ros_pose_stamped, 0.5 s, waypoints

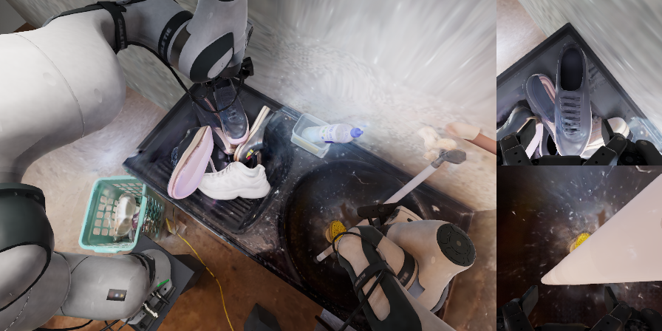R 441 -270 817, 4 4 -100, 63 -78 -1, 89. L 605 316 990, 17 18 -97, 76 -65 2, 89. Camera 229 6 1572, 30 18 -94, 54 -84 1
right_pose: {position: {x: 0.4409, y: -0.2704, z: 0.8170}, orientation: {x: -0.942, y: -0.335, z: -0.026, w: 0.014}}
right_gripper: {position: 0.0892}
left_pose: {position: {x: 0.6054, y: 0.3161, z: 0.9901}, orientation: {x: -0.900, y: -0.418, z: -0.117, w: 0.044}}
left_gripper: {position: 0.0892}

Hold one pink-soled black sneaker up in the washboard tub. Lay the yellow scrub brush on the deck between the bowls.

right_pose: {position: {x: 0.4661, y: -0.2733, z: 0.7590}, orientation: {x: -0.938, y: -0.347, z: -0.009, w: 0.005}}
left_pose: {position: {x: 0.6082, y: 0.3166, z: 0.9971}, orientation: {x: -0.896, y: -0.425, z: -0.117, w: 0.051}}
